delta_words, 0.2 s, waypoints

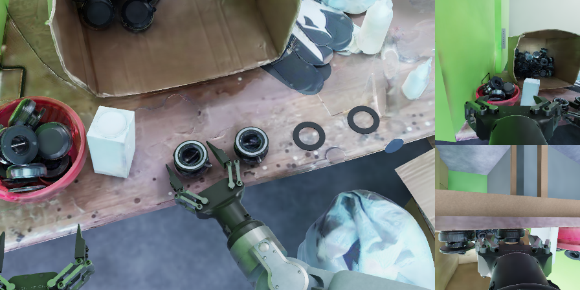R -50 928 453, -53 11 84, -85 0 -53, 80. L -247 800 277, -10 24 96, 99 -1 11, 103. Camera 953, 0 89 45, 100 0 0

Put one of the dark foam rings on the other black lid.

R right 5 up 13 near 12 tipaway 0 open 1
